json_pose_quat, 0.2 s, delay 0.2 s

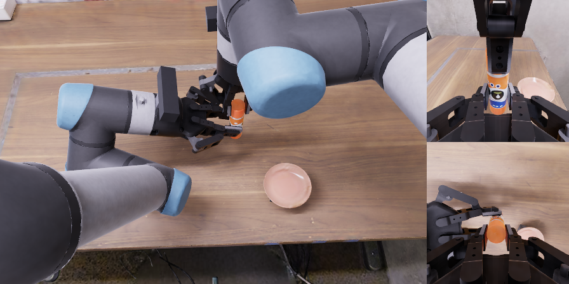R 490 -52 230, 1 0 -100, 7 -100 0, 25. L 491 -41 169, 6 -92 -39, -100 -7 0, 25. Camera 155 5 752, 45 -2 -89, -5 -100 -1
{"right": {"position": [0.490, -0.052, 0.230], "rotation": [0.001, 0.999, 0.037, 0.005], "gripper": 0.025}, "left": {"position": [0.491, -0.041, 0.169], "rotation": [0.378, 0.610, -0.567, 0.404], "gripper": 0.025}}

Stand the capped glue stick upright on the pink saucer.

{"right": {"position": [0.492, -0.051, 0.232], "rotation": [0.001, 0.999, 0.037, 0.008], "gripper": 0.050}, "left": {"position": [0.491, -0.040, 0.166], "rotation": [0.377, 0.612, -0.567, 0.402], "gripper": 0.000}}
